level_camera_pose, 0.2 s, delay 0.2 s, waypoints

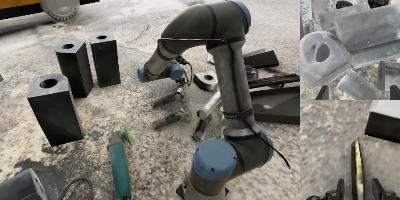R 190 690 1031, 45 83 34, 61 -1 -79, 44. L -673 298 24, -30 90 32, 71 -1 70, 88. Camera 713, 0 63 78, 100 0 0
R547673508545583534561499421044 L332575256470590532571499570088

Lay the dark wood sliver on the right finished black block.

R548674509544583534562499421044
